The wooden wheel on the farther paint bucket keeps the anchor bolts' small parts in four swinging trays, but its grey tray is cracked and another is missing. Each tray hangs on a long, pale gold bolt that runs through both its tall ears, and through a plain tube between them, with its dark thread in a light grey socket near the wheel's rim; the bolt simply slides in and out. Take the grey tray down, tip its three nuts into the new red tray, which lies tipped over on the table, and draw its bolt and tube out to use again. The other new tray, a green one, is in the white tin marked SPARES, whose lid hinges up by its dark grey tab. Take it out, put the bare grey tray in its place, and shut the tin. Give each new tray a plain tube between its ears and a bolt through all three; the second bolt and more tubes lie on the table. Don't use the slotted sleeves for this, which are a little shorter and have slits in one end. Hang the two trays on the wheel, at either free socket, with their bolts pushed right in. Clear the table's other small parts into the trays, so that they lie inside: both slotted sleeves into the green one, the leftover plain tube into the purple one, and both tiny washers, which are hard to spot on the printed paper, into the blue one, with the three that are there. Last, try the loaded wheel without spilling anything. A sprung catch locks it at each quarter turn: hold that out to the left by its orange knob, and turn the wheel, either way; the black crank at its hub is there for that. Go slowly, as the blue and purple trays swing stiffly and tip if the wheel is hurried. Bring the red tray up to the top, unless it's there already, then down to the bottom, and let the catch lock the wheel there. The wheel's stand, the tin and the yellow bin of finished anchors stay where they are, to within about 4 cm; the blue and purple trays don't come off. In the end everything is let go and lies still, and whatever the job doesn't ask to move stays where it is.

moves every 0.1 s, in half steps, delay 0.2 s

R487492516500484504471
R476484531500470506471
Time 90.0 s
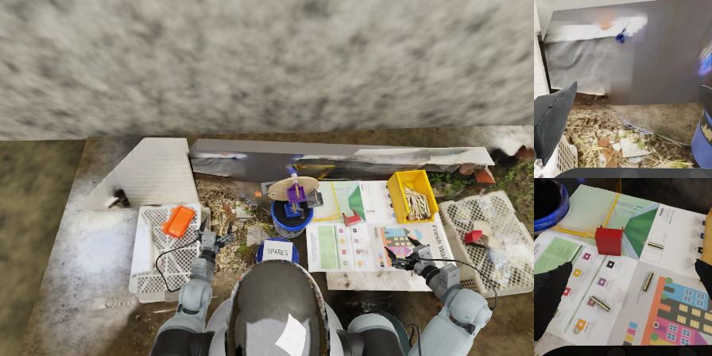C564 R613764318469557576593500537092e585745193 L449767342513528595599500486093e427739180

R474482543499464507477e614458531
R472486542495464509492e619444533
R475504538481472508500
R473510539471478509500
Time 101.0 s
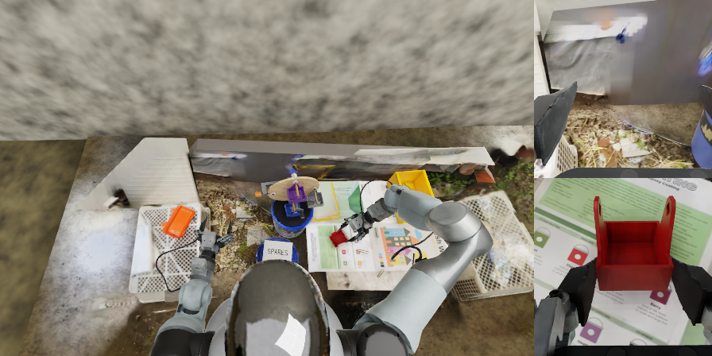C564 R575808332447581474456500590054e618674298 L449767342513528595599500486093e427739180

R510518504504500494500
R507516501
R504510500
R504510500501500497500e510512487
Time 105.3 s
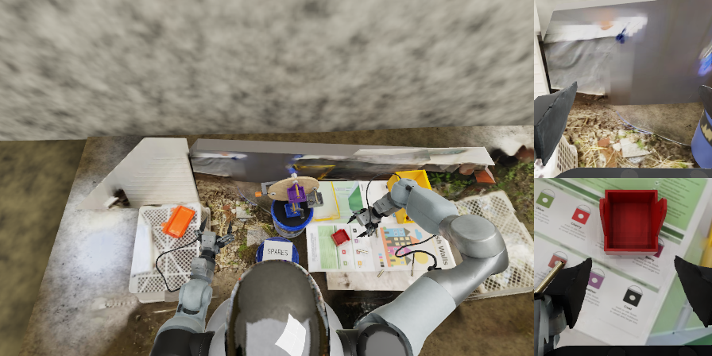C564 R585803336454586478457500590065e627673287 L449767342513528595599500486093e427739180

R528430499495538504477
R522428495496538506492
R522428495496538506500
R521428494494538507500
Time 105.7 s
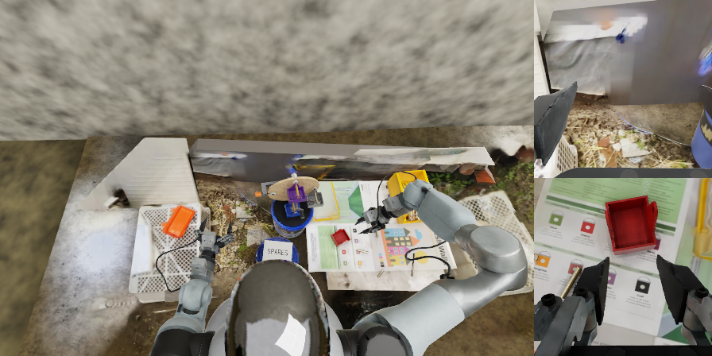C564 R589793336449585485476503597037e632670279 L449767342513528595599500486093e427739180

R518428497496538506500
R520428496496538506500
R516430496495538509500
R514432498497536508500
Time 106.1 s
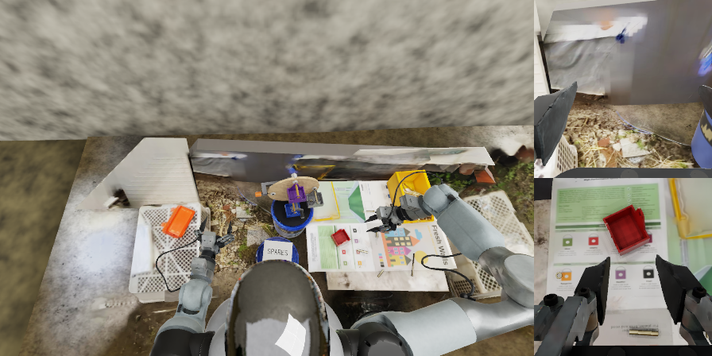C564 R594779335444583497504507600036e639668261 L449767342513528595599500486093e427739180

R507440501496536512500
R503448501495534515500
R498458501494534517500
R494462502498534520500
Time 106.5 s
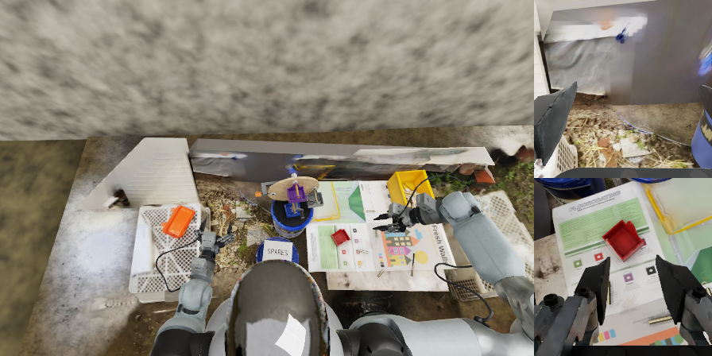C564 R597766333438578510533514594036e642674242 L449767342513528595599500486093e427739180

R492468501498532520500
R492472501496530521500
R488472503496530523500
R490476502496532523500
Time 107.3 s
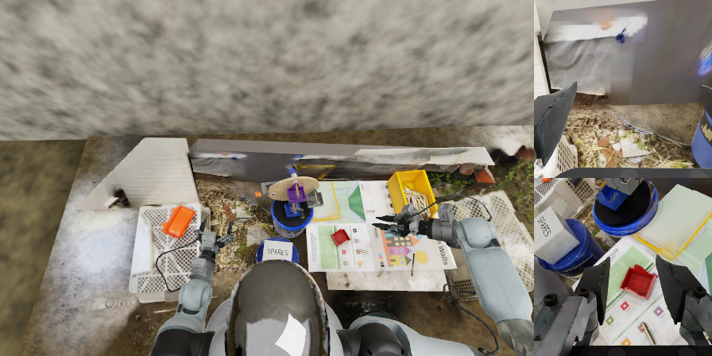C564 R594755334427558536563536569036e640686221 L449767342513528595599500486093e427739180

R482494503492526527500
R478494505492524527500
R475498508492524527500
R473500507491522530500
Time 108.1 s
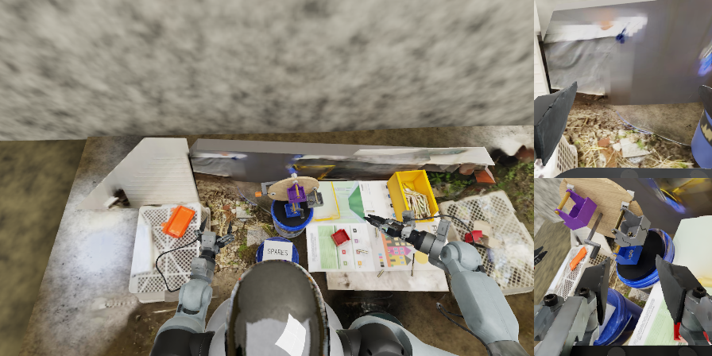C564 R585753338425532558560569540036e637692212 L449767342513528595599500486093e427739180

R465518514489516532500
R464520517489516532500
R463526520488514533500
R463530521488514533500
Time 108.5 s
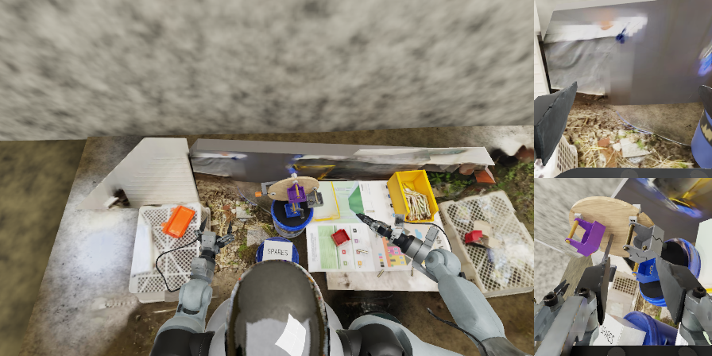C564 R579755340426519564547583530036e637694214 L449767342513528595599500486093e427739180

R464542528485512532500
R460550529483512533500
R464550534482510531500
R469550530485506526500
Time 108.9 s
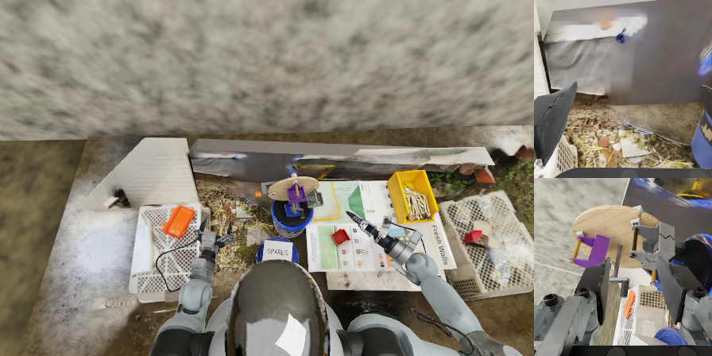C564 R570763346429508570526595516036e634707218 L449767342513528595599500486093e427739180

R479542528489504520500
R490526517494504511500
R493522514495504509500
R491522515493504509500e494516517
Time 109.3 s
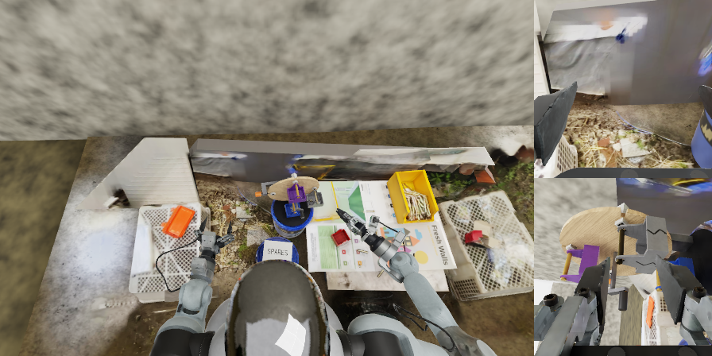C564 R564770350430503572512599507036e628720220 L449767342513528595599500486093e427739180

R488524513493502509500e496514521
R491522510494502507500
R496516510496502506500
R494516507496502506500
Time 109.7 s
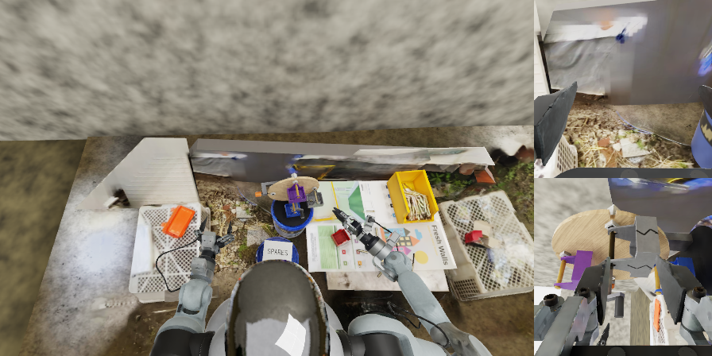C564 R562773352431502573506600504036e627723222 L449767342513528595599500486093e427739180

R497512508e504500516
R496512506495502504500e507496517
R498512505
R498514505497500503500
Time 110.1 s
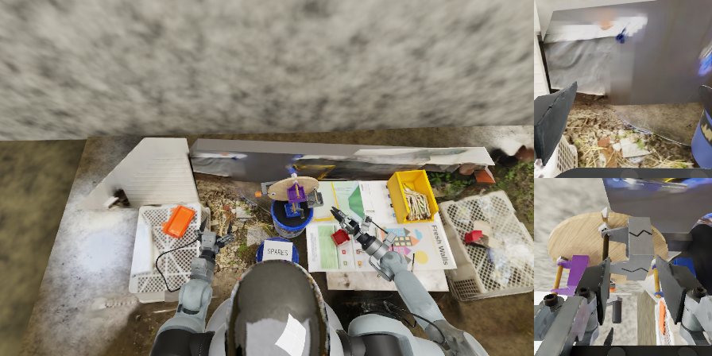C564 R561776353432500573501600501036e626725224 L449767342513528595599500486093e427739180

R500510504
R501506502
Re507492508
Re507492508
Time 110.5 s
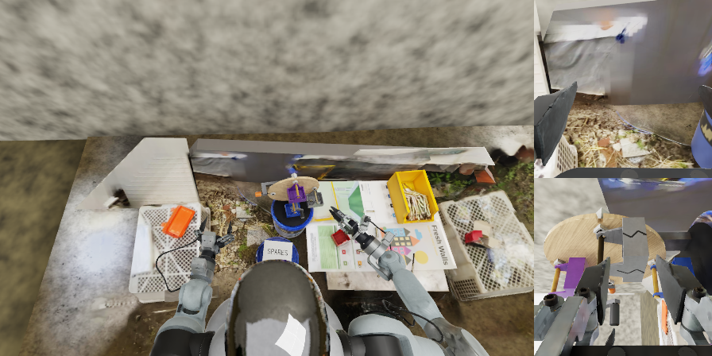C564 R560777354432500573500600500036e626726225 L449767342513528595599500486093e427739180

hold
hold
R503500503
hold
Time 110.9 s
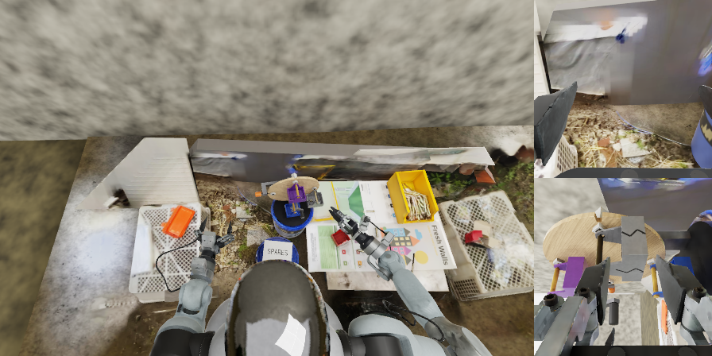C564 R560778354432500573500600500036e626725226 L449767342513528595599500486093e427739180

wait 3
R489504509501500502500
R475506519503500503500
R477506514
R481504512
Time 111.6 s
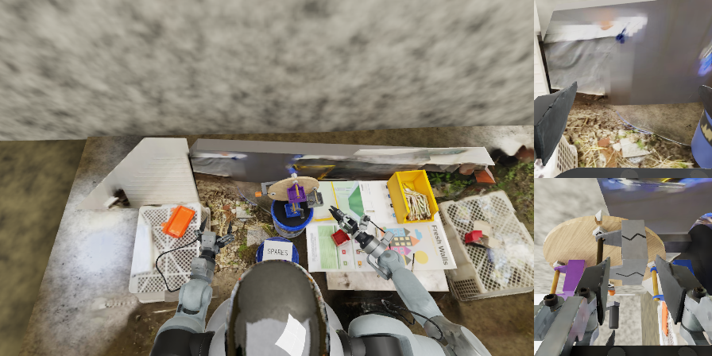C564 R558778356432499573499600501036e625727227 L449767342513528595599500486093e427739180

R482504514
R483502511
R487502510e502500516
R489502511e504498516
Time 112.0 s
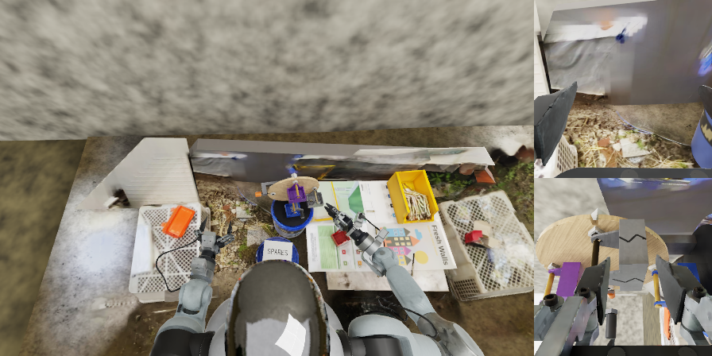C564 R555778358432498573498600501036e623730229 L449767342513528595599500486093e427739180

R489500509
R494500507
R493502505
R492502507
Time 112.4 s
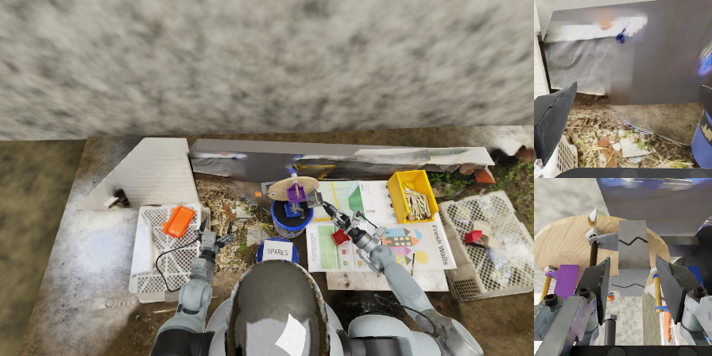C564 R553778360432498573499600501036e623730231 L449767342513528595599500486093e427739180

R490502508
R490500508
R493500505e505496511
R494500502e506494510
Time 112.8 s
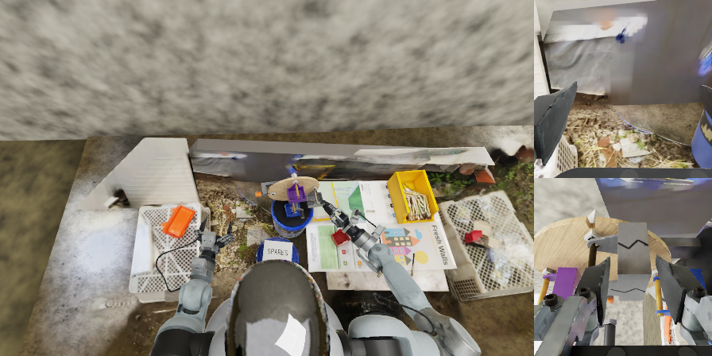C564 R552778362432498573499600501036e623731232 L449767342513528595599500486093e427739180

hold
hold
hold
R500500500501502502479
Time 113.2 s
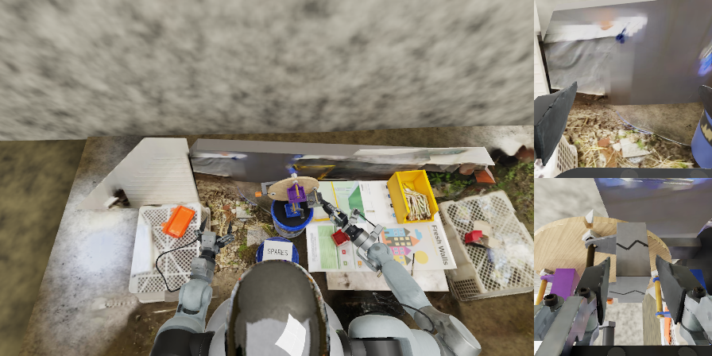C564 R552778362432499573499600501036e623730233 L449767342513528595599500486093e427739180

R500500500501502502479
R499502498500500500485
R499502498500500500491
R499502498500500500491
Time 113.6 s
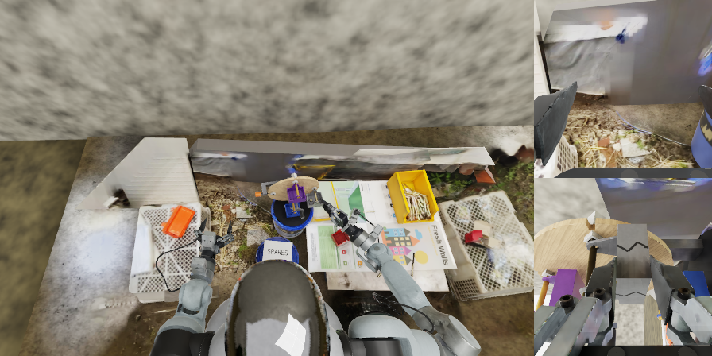C564 R552778362433498574498600502025e623731233 L449767342513528595599500486093e427739180

R499502498500500500490
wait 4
R502498488500500496490 L500500500500500500460
R505494481501500491490 L500500500500500500460
R505494470500498489490 L500500500500500500460e476494504
R505492465502498488490 L500500500500500500460e470492506
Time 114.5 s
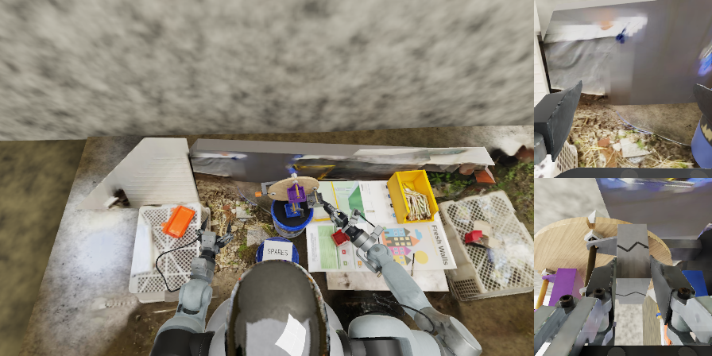C564 R552778360433499574501600502025e624728232 L449767342513528595599500486067e426739180

R506494461500498489490 L502500499500502500464
R506494461500500489490 L502500499500500500474
R519492466488500492490 L502500499500500500488
R529494466474498495490 Le484496504
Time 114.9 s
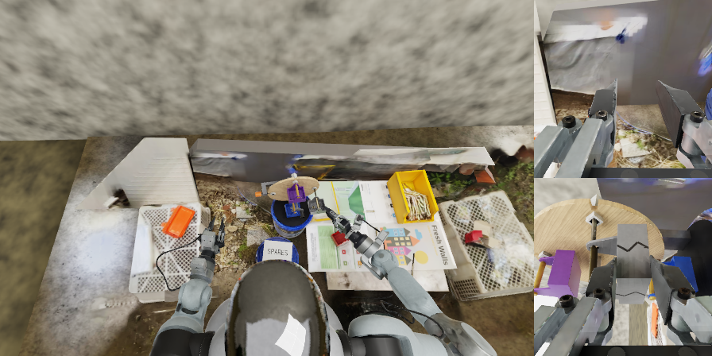C564 R554778353433505574509600502025e630720228 L449767342513528595599500486022e422738181

R537488470473494492490 L530504494504512509500e466490507
R535486469476492488490e540404508 L558508489509524522500
R523478478489482483490e528420517 L572516486510528524500
R511470485502474480490 L570516487510528524500
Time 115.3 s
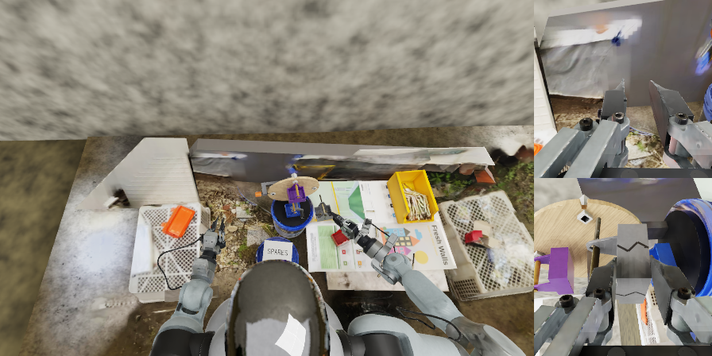C564 R562777347432522570515597484025e637705228 L454767341519526595597509479019e418737183

R511468495512472478490 L569514489510528524500
R511470500514472477490 L571514488510528524500
R514480503512472478490 L570514487510528524500
R512484504514472477490 L570512487510528524500
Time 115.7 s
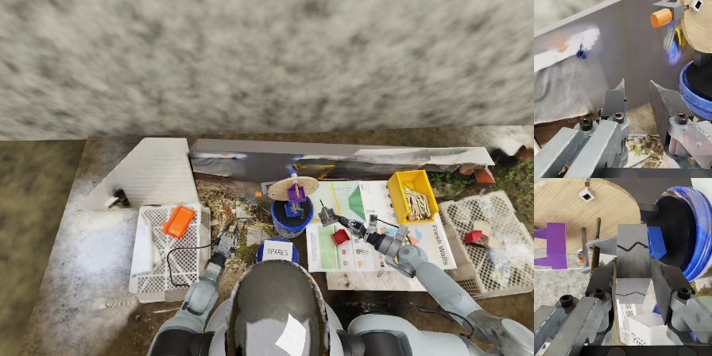C564 R563774344425530558531595491025e640695231 L467769339531524592590525463019e411736186

R515490505514472477490 L571512488510528524500
R512494502513472479490 L571512488510528524500
R512496504513472479490 L570512487510528524500
R510498503515472479490e502498525 L568512487511528526500
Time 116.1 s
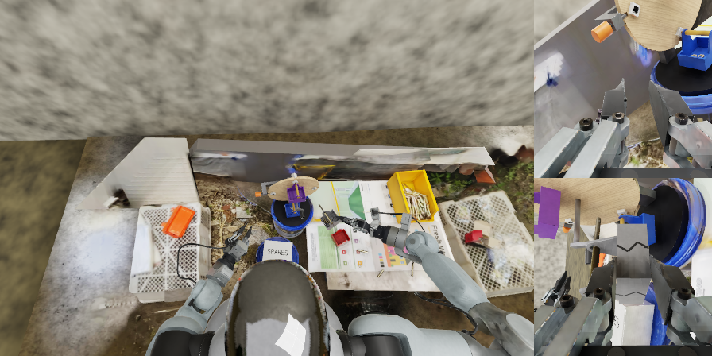C564 R565772343419539544547588508025e641693235 L481771336545524586574544449019e406737192

R510494504515474479490e502494527 L568512487511528526500
R513498501514472477490 L569512489510528524500
R512498502512472478490 L571512488510528524500
R508496503513472479490 L568512487510528524500
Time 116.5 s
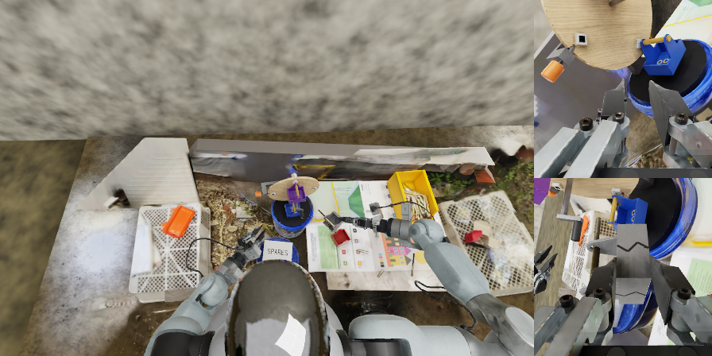C564 R567773342418548531557578527025e640694239 L495773334557527578554560441019e402740201

R508494503513472479490e500496526 L568510487510528524500
R507496501513472479490e501490528 L566510488511528526500
R509496501514472477490 L569510489511528526500
R509496501515472479490 L569510489510528524500
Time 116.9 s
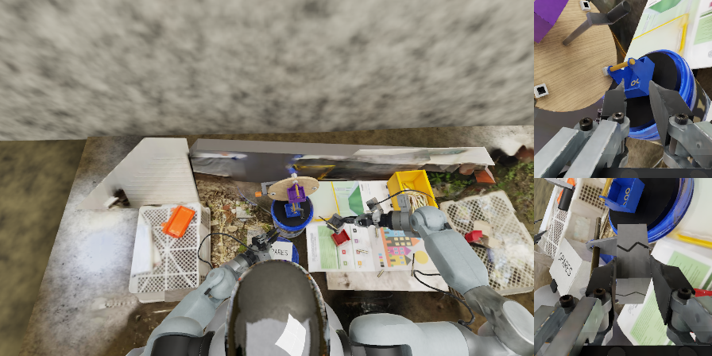C564 R569774340423561517560563549025e640696243 L511776331567534566526573437019e401744213

R504494498513470479490 L569510489512528523500
R502496499513470479490 L569510489512528523500
R502494499513472479490 L570510487510528524500
R502496499513470479490e500488522 L571508488510528524500
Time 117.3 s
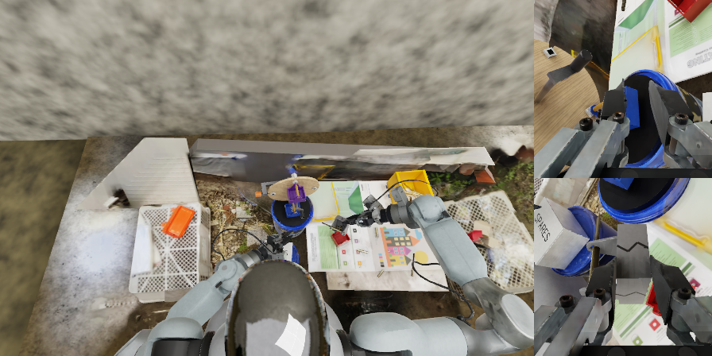C564 R572775340431572508558547566025e640696248 L524779328572542555499580440019e403749226

R501496497513470479490e500488522 L569508489512528523500
R504496498515470479490 L569510489512528525500
R503502497513470479490 L568512487511528526500
R500508496513470479490 L571508488512528523500
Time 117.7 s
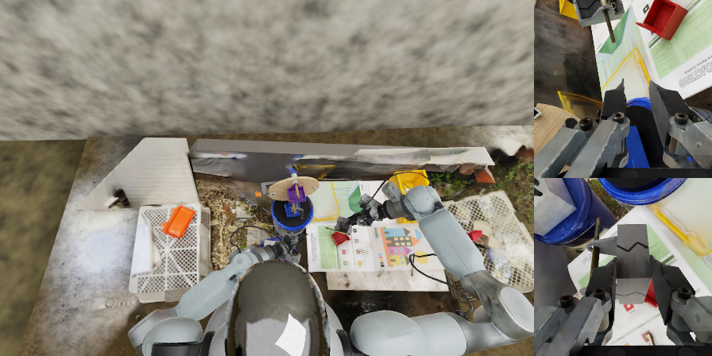C564 R574775339441581503550534580025e639695251 L536780326574550545476582448019e408752239

R500514496512472482490 L563508490511526521500
R498514496511476485490 L554510489508522519500
R498514496507480486490 L543508493506516515500
R495506498504488494490 L524506496504508509500
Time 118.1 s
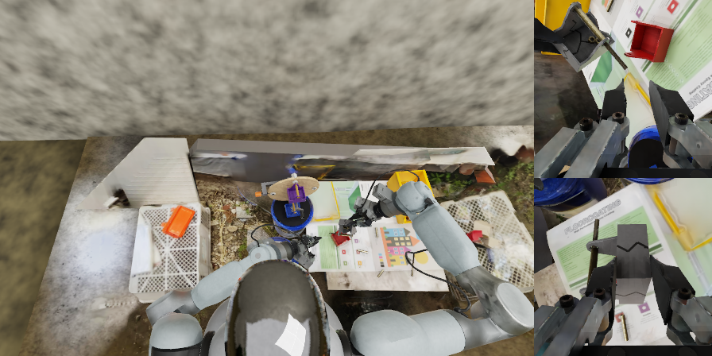C564 R576779338455589500536518592025e639695254 L551782323572560534452579462019e417755254

R495504498505492496490e501488508 L518504497503508507500
R500508500504492494490e503486507 L520506496504510509500
R501508497503490492490 L523502497503510507500
R500506500504492494490 L518504497502508506500
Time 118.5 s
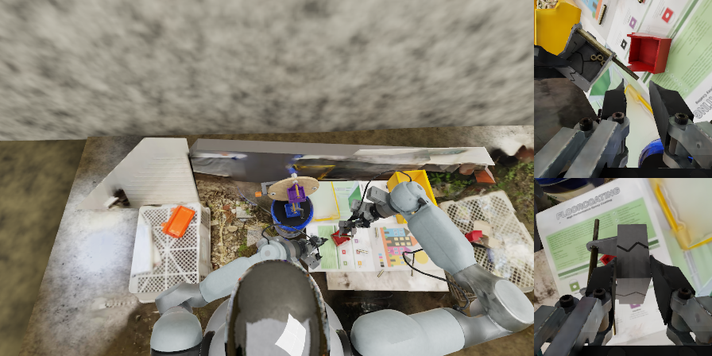C564 R576781338460592499530514594025e638695256 L555783322570564531445577468019e422755260

R497502499503494497490 L513504499502504506500
R498502501503494497490 L512504497502504506500
R498502501503494497490 L514502497502504504500e503490529
R497502497503494497490 L513502499502506504500e500488532
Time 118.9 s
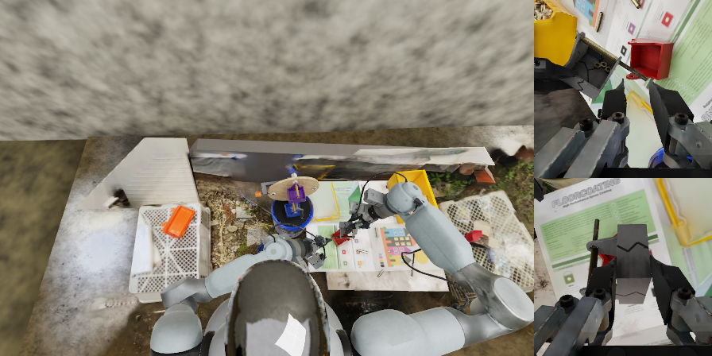C564 R577782338464593499526511596025e638694257 L558784322569566530441575471019e425755264

R497502499503494497490 L509502501502506506500
R498502501 L506504500
L506502498
R496498502e502490504
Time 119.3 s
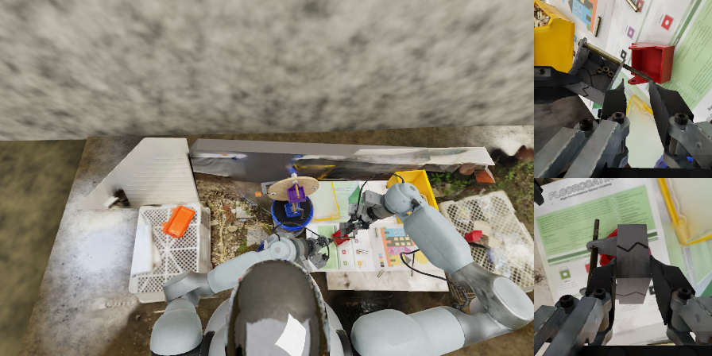C564 R577784337466594499523509597025e638694257 L561784322568568528438574474019e426753268

R496498502e502490504
R500496500
R500496500
R498496501
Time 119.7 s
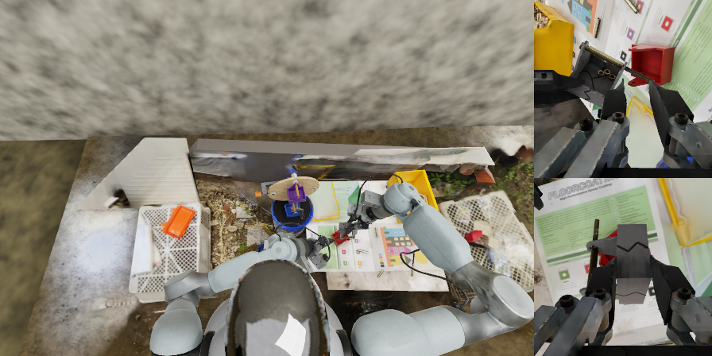C564 R576784337466594499523509597025e638693257 L561784322568568528438574474019e427753269

R498496501
R498496501
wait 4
R497510493514500498490
R494522485530500494490
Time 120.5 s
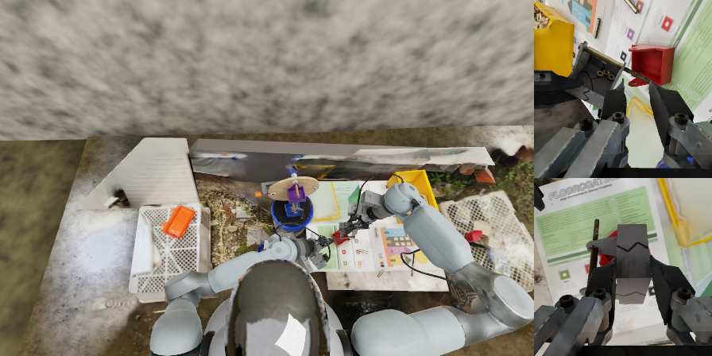C564 R576783337466594500523509597025e639692255 L561784321568568528438574474019e427753269

R491524467531498492490
R486520465529496492490
R489514468526498494490
R489512468522498495490
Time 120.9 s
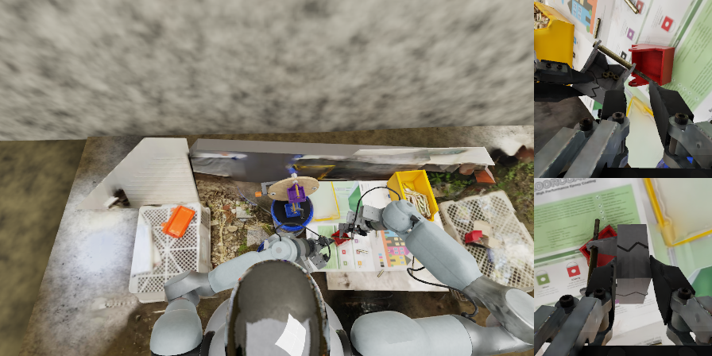C564 R576787336471593522523484596025e641685247 L561784321568568528438574474019e427753269

R492508475520498496490
R493508477516498496490
R496508480516500496490
R494508481517500495490
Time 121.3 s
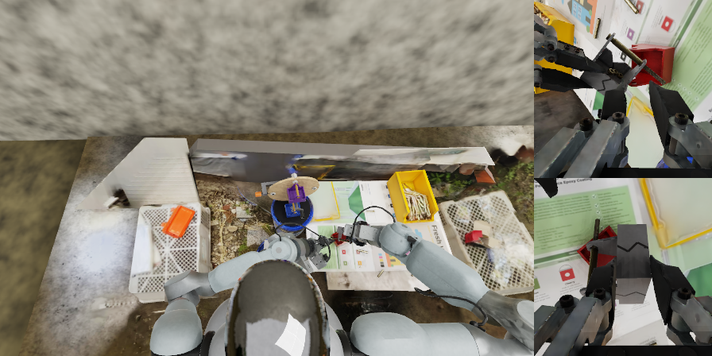C564 R575788332474589536522469592025e642678241 L561784321568568528438574474019e427753269

R495512478517498495490
R494512479516498496490
R496512480516500496490
R494510481516500496490
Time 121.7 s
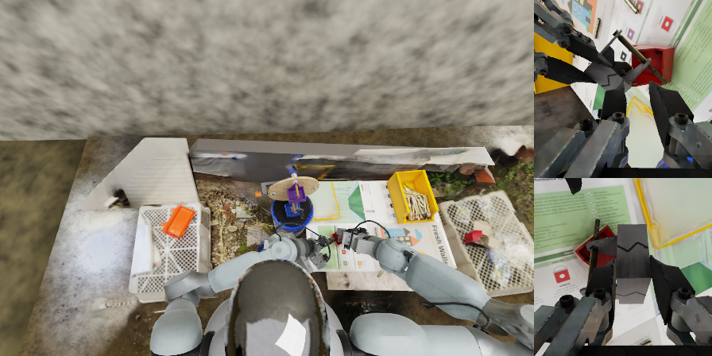C564 R574789330476585547521457588025e642675238 L561784321568568528438574474019e427753269

R494508479516498496490
R494506481516498496490
R498504484514500497490
R498506484514500497490
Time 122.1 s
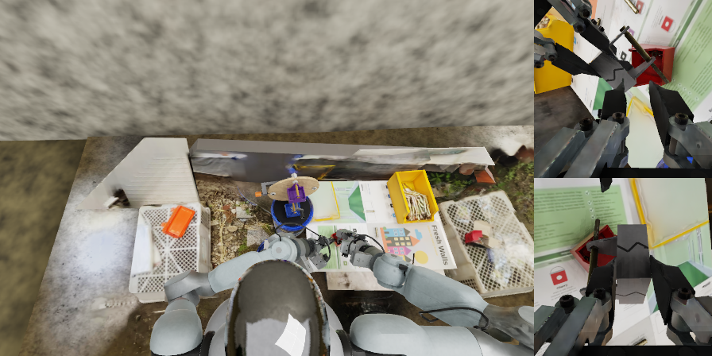C564 R574790328479578559519444581025e642673238 L561784321568568528438574474019e427753269

R498504486516500496490
R496508484511500495490
R493506488
R495504493
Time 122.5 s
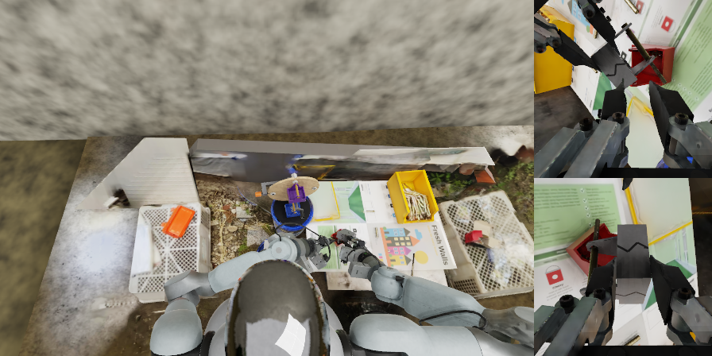C564 R574790326481572567518435574025e642673238 L561784321568568528438574474019e427753269

hold
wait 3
R500472500500508511490
R500444500498518522490
R500446494498518522490
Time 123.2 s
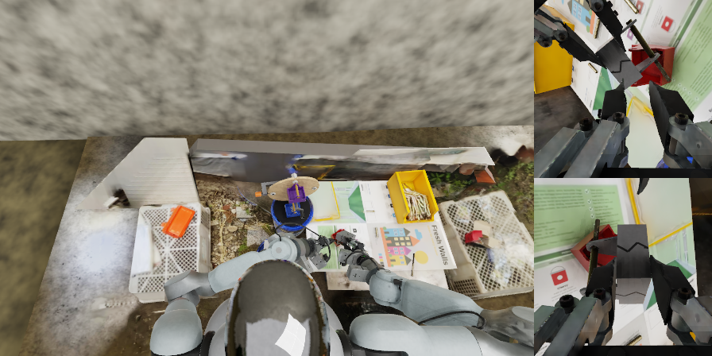C564 R573789325481571567522436574025e642672238 L561784321568568528438574474019e427753269

R497462488501514519490
R499488466499516518490 Le492492512
R500504448498516520490 Le490490513
R497516434495520526490
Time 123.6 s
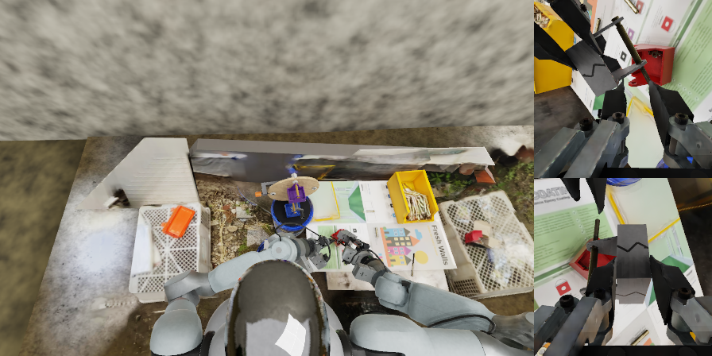C564 R573781322479568570540441570025e642664235 L561784321568568528438574474019e427753269

R502522432494524526490
R501524444494524528490
R502524456495524530490
R503524471494524528490
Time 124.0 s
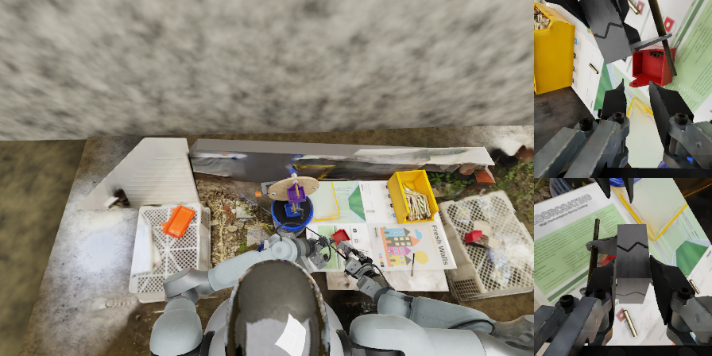C564 R572783311476565572561452563025e641663235 L561784321568568528438574474019e426752271

R505524474494524528490 Le490492513
R501522480497524529490 Le491490515
R503526481496524528490
R503524481496524528490
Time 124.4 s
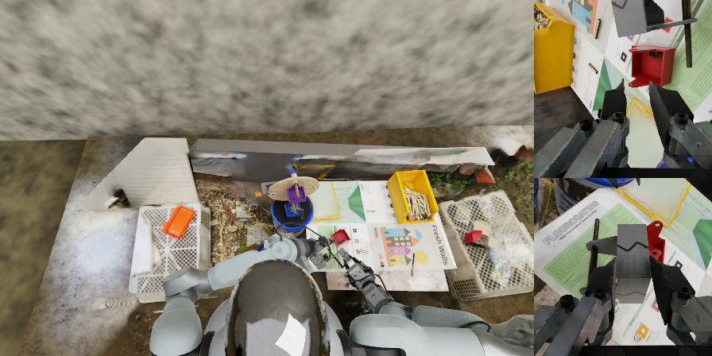C564 R572787307475562574578467553025e642666237 L561784321568568528438574474019e425752272

R503524481496526528490
R502522484496522523490 L496514474502504495500
R501518487498516520490 L491528447504510490500
R503516490497514519490 L487542425503512490500
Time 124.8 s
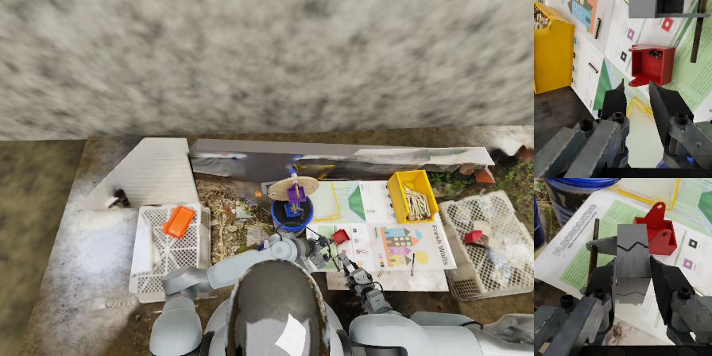C564 R573791303477559577591485539025e642672238 L561784321569567528438574474019e424751272

R503514490496510512490 L493524451502508495500
R500526494499508509490 L498528458502508495500
R500536494499508509490 L498532462503508492500
R501536493499506507490 L490544461498506496500
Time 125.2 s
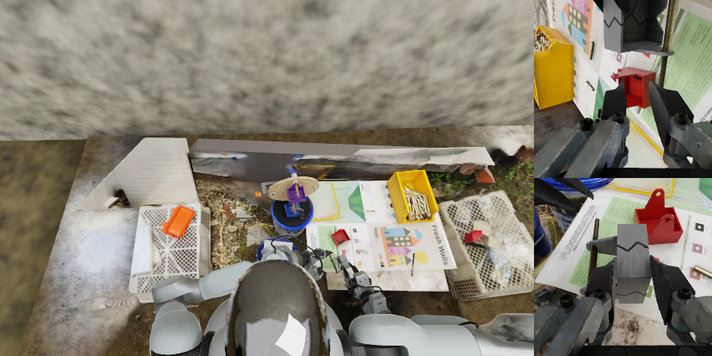C564 R573793302477557579595497530025e642676239 L559790311574562525441579480019e417751265

R505522496 L495536476
R504516498 L498532484502502499500
R502512499 L498534484
R500510500 L497530486500502500500
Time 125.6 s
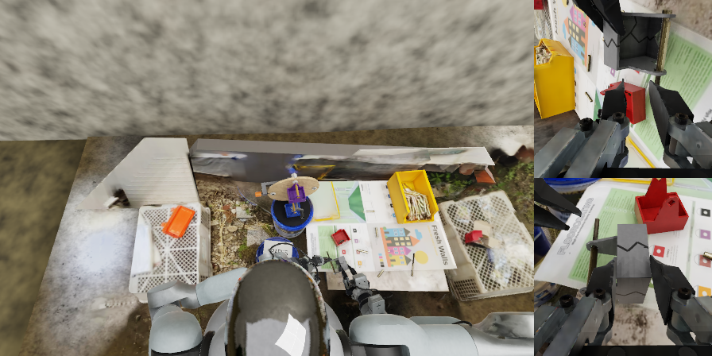C564 R573799301478557579596500527025e642682240 L559797305577559524444581483019e414751260

R500508500 L498520490
R500506500 L497518493499502498500
R502506499 L499514492
R502506499 L497516493
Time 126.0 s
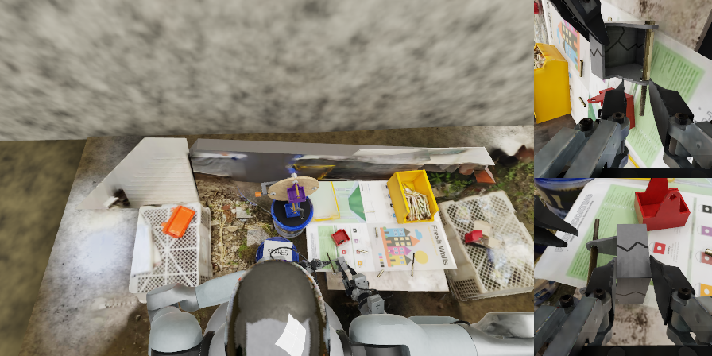C564 R573800301478557579596500527025e642683240 L558801303578558523444582484019e413752259

R502506499 L501514491
R499504498 L500512494
R499504498 L500512494
L500506496
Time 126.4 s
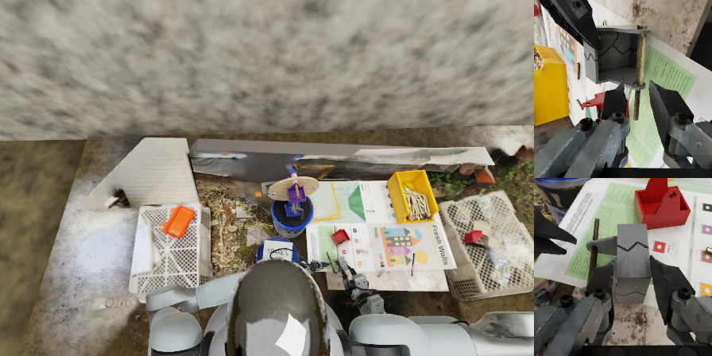C564 R573801301478557579596500527025e642684240 L558804302578558522444581484019e413752258

L500504496
hold
hold
L511510500500502500500
